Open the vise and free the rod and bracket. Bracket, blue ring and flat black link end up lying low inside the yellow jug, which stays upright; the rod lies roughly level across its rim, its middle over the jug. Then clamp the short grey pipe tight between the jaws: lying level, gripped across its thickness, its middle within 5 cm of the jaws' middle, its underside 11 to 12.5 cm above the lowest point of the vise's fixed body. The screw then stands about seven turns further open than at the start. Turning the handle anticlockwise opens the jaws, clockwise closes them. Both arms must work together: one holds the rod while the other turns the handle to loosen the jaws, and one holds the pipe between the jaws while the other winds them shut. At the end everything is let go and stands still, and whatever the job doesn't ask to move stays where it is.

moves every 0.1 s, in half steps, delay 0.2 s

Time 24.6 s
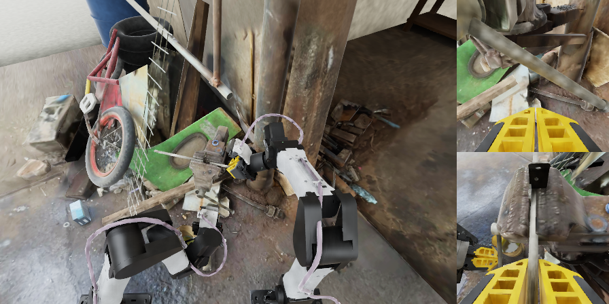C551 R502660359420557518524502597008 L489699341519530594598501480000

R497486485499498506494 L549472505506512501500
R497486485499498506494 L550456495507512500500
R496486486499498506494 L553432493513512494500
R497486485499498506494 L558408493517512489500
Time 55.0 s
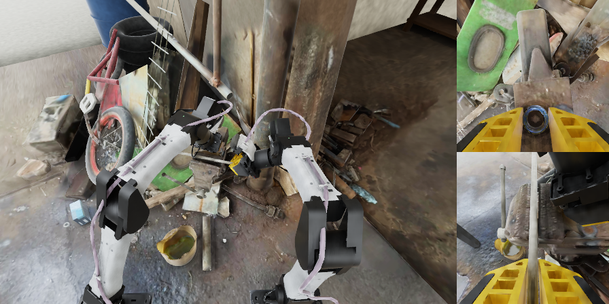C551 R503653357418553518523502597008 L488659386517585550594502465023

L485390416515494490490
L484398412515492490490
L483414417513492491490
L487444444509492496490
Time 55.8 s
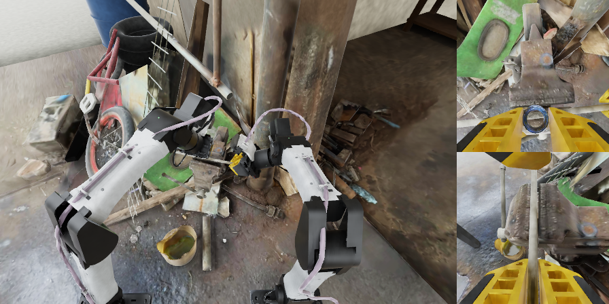C551 R503653357418553519523502597008 L482641366518584552594500467023

L487474451512490492490
L484496451508488494490
L480516438503488498490
L488502457507488496490
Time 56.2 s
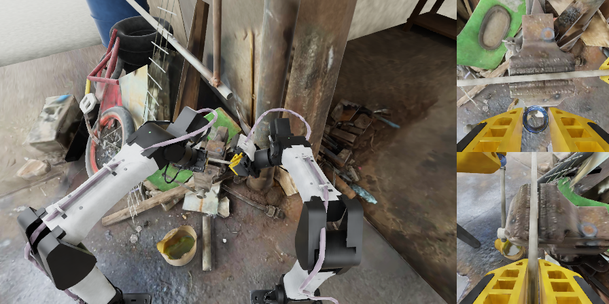C551 R503653357418553519523502597008 L479642355516585551595500470023

L487504463507488493490
L487514463507486493490
L483530453504486495490
L490514468506490494490
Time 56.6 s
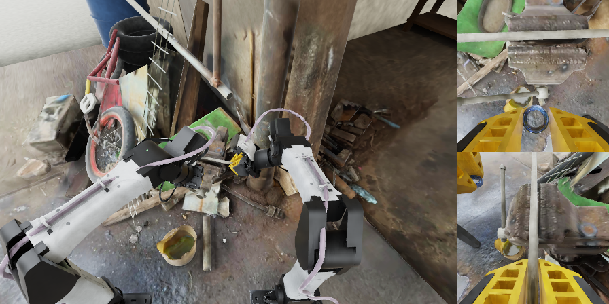C551 R503653357418553519523502597008 L475649346512587548596501474023

L489518473504488495490
L489526473506488494490
L488540465502488496490
L493524476504490495490
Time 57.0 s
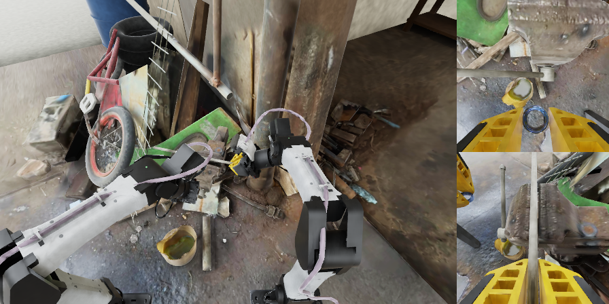C551 R503653357418553519523502597008 L471659337509589544598501478023

L495526482504490495490
L493532483506490494490
L488546475502488496490
L493530483504490495490
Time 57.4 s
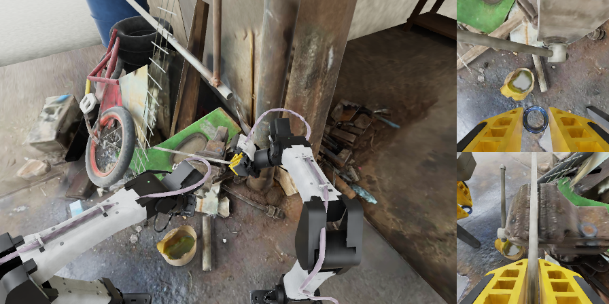C551 R503653357418553519523502597008 L468667332506591541598501482023

L495530489504490495490
L496538491503490493490
L492554484499490496490
L497536488501492494490
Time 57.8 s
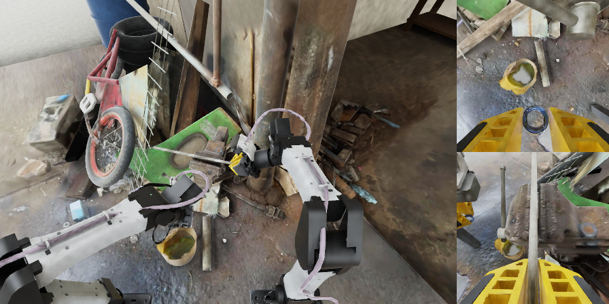C551 R503653357418553519523502597008 L465678327504592538599502486023

L497538492499492496490
L499548498500492493490
L494564494495492496490
L494552494493492497490
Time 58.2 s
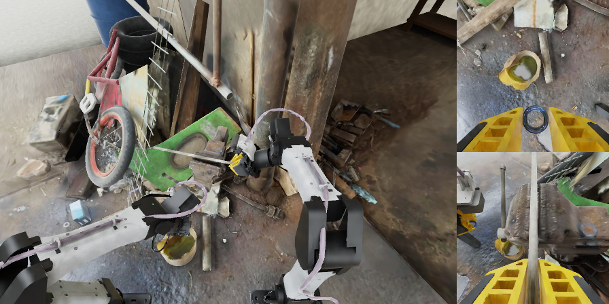C551 R503653357418553519523502597008 L462689324502593535599502490023

L491554501493492497490
L492558510495490496490
L487574509492490498490
L489556505492494498490
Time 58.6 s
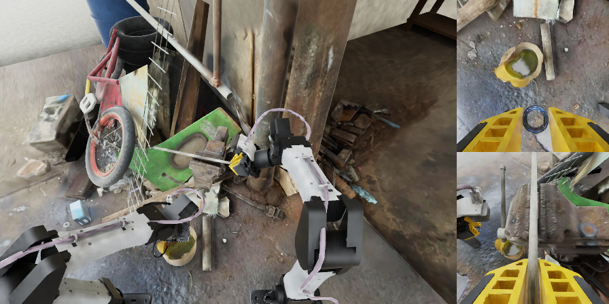C551 R503653357418553519523502597008 L460699322502595531600501492023

L489554509493494497490
L492560520495494496490
L486574522492496498490
L487556513491498501490
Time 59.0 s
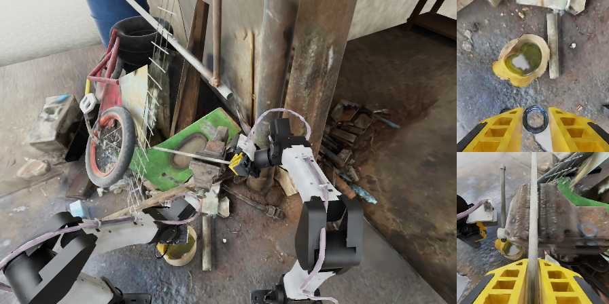C551 R503653357418553519523502597008 L457711323501596526600500498023

L491554518492500498490
L494558531495500496490
L486572533491498497490
L493554526493500497490
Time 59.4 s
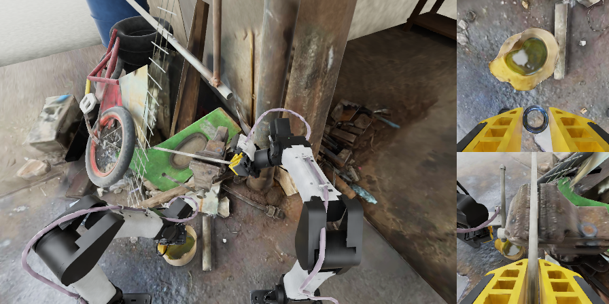C551 R503653357418553519523502597008 L453722324499598520600500501023

L500546536497502495490
L510540551503502493490
L507544553501500494490
L509538549
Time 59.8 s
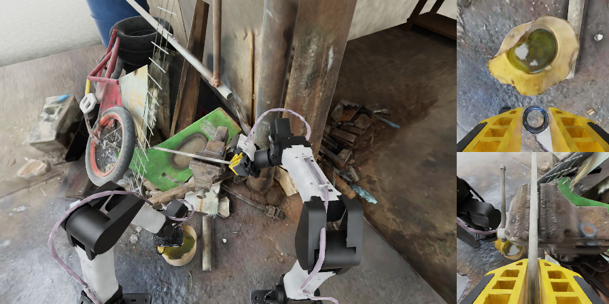C551 R503653357418553519523502597008 L449733325498599513600501504023

L511528548504502495490
L515514543506502494490
L517512539508502494490
L518514538508502494490
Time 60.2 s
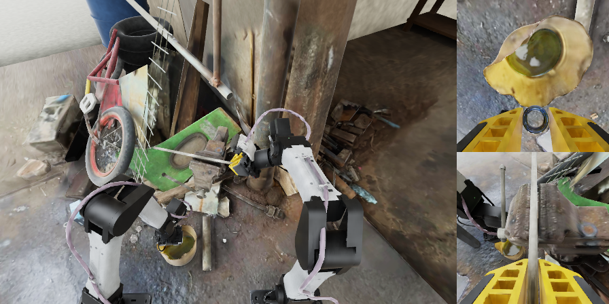C551 R503653357418554519523502597008 L447740327498600509600501505023

L518516534507502496490
L516516535508502497490
L516514535509502496490
L517514537509502496490
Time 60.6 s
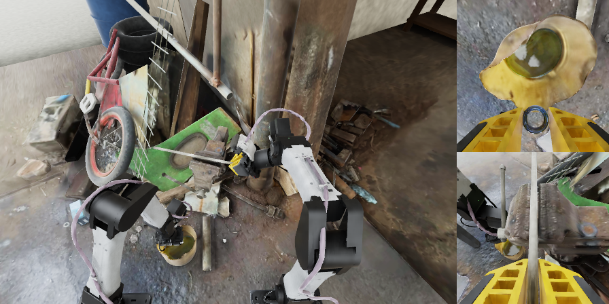C551 R503653357418554519523502597008 L447743327499600508600501505023

L515512533509502496490
L515508533509502496490
L515502533509502496490
L514500532508502497490
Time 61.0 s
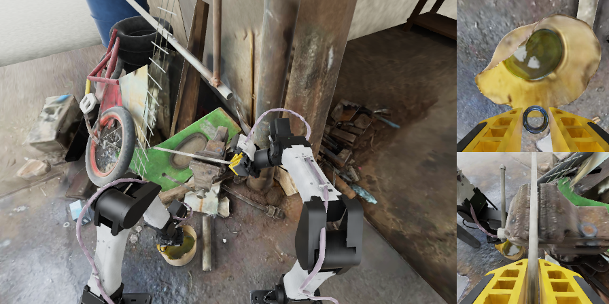C551 R503653357418554519523502597008 L447746328499600509600500504023

L514500532508502497490
L514500532508500497490
L514500532508500497490
L514500532508500497490
L515498533508500497490
L515498533508500497490
L512498525508500497490
L508500519
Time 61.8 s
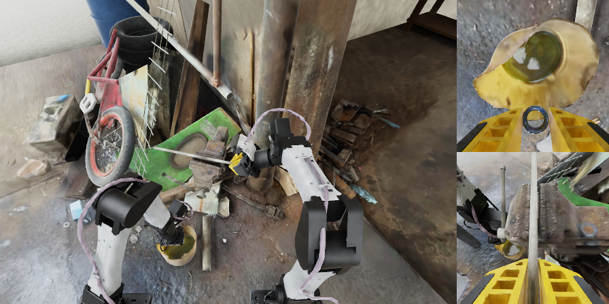C551 R503653357418554519523502597008 L448746329500600510600500504023

L508500519
L506500516
L506500516
L506500516
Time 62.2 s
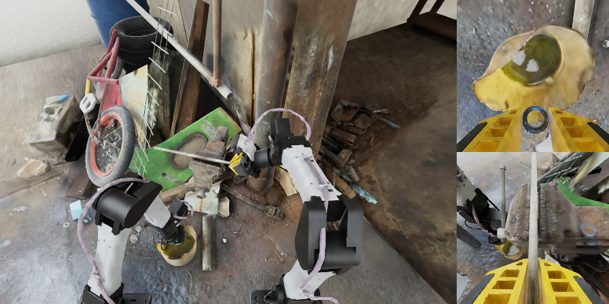C551 R503653357418554519523502597008 L448746330500599511600499504023

L506500516
L506500516
L506500516
L506500516
L504500514
L505500511
L504498509
L502500506
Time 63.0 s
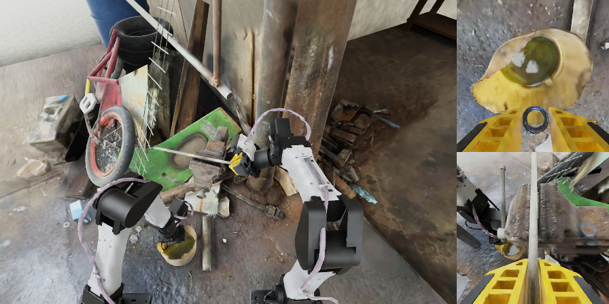C551 R503653357418554519523502597008 L449746331501599512600499504023

L501500504
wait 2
L499520503
L496540501
L491564494
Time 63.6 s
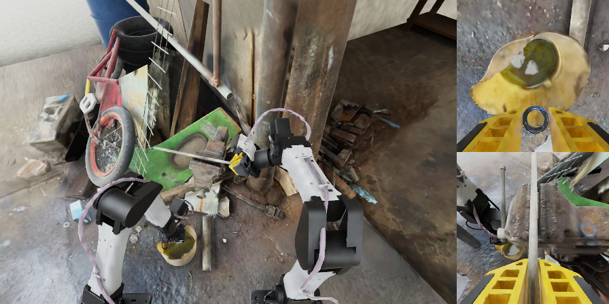C551 R503653357418554519523502597008 L449746332501599513600498504023

L489576491498500501490
L493580493
L496578493
L497570495
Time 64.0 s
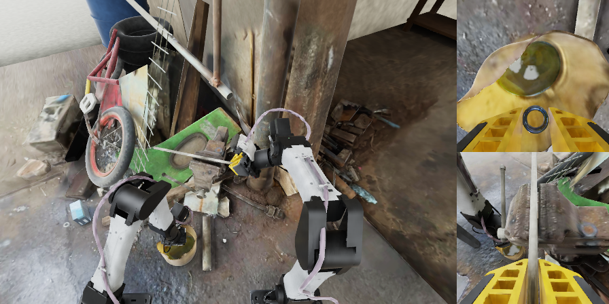C551 R503653357418554519523502597008 L449757332502599514600497505023

L497564495
L497550495
L497542495
L498524497
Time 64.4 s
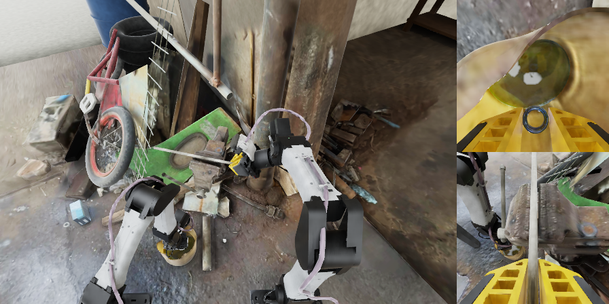C551 R503653357418554519523502597008 L449770332502599514600498505023

L499510498
L499500498500500500514
L499500498500500500514
L498500497500500500512
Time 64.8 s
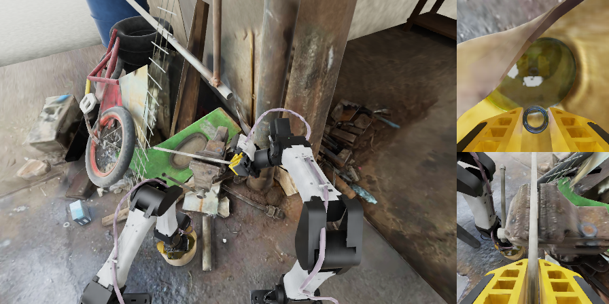C551 R503653357418554519523502597008 L448774332502599513600498505023

L498500497
L498500494
L498500494
L498500494
